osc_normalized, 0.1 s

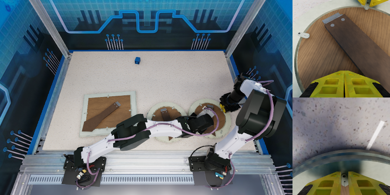R 282 -435 33, -2 0 -100, -94 -34 1, 8. L 223 -302 32, 54 -58 -60, -74 -67 -2, 0. Camera -108 4 844, 50 0 -87, 0 -100 0

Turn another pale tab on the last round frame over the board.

[-0.016, 0.004, 0.080, 0.001, 0.002, 0.011, 0.49, 0.000, 0.000, 0.000, 0.000, 0.000, 0.000, 1.00]
